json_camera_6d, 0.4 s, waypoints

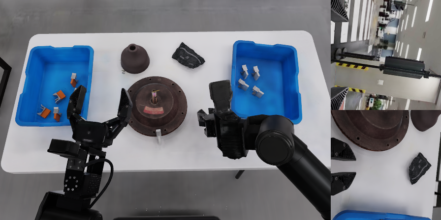R 135 10 815, -9 -22 97, 98 -17 5, 21. L -151 -70 622, 13 -96 26, 98 8 -20, 104. Camera 864, 0 -38 -93
{"right": {"position": [0.135, 0.010, 0.815], "rotation": [-0.151, -0.962, -0.228, 0.985, -0.167, 0.053], "gripper": 0.021}, "left": {"position": [-0.151, -0.070, 0.622], "rotation": [-0.170, -0.276, -0.946, 0.976, 0.084, -0.199], "gripper": 0.104}}

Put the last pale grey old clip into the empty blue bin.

{"right": {"position": [0.005, 0.113, 0.796], "rotation": [-0.126, -0.965, -0.229, 0.989, -0.141, 0.049], "gripper": 0.021}, "left": {"position": [-0.151, -0.070, 0.622], "rotation": [-0.170, -0.276, -0.946, 0.976, 0.084, -0.199], "gripper": 0.104}}
